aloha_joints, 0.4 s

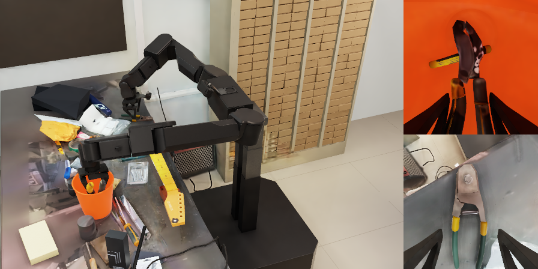R joints -110 68 119 -111 60 63 -71, 449 -374 38, -16 9 -98, 43 90 2, 70. L joints 103 -15 -126 27 101 -77 -82, 721 250 123, 3 28 -96, -100 -7 -5, 51. Torso joints 180. Base. Camera 770 1609 1267, -26 -78 -56, -95 32 0
[1.802, -0.254, -2.196, 0.480, 1.754, -1.339, -1.429, 0.51, -1.921, 1.188, 2.071, -1.943, 1.042, 1.103, -1.242, 0.70, 0.180, 0.000, 0.000, 0.000]

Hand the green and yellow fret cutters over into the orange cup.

[1.802, -0.254, -2.196, 0.480, 1.754, -1.339, -1.429, 0.11, -1.846, 1.185, 2.027, -1.953, 1.072, 1.125, -1.234, 0.71, 0.180, 0.000, 0.000, 0.001]
